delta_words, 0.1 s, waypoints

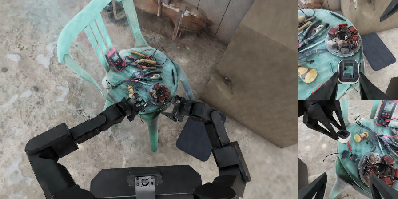R 83 1058 370, -82 49 30, 33 -3 95, 64. L -39 1074 386, 63 61 48, 62 -2 -79, 31. Camera 1180, 0 93 36, 100 -1 0

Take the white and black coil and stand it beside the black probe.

R left 20 away 5 tipnear 2 ccw 13 tipright 3 close 7 L right 5 up 5 tipaway 1 cw 12 tipleft 1 close 10
